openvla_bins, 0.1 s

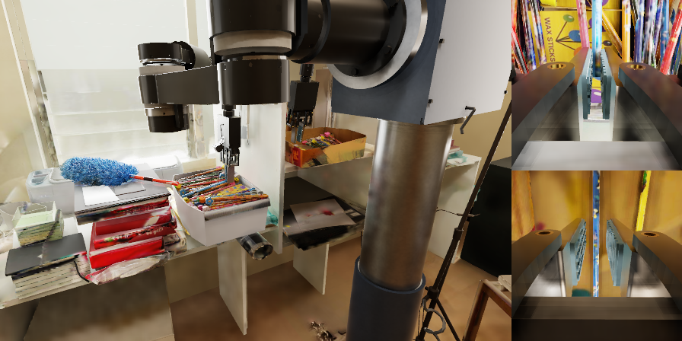R 152 -120 1084, -8 89 45, 88 -15 44, 17. L -88 23 975, -2 95 32, -49 -29 82, 6. Camera 517, 0 -95 -33

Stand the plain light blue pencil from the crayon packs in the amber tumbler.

128 128 128 128 128 128 57 130 124 128 129 129 127 4
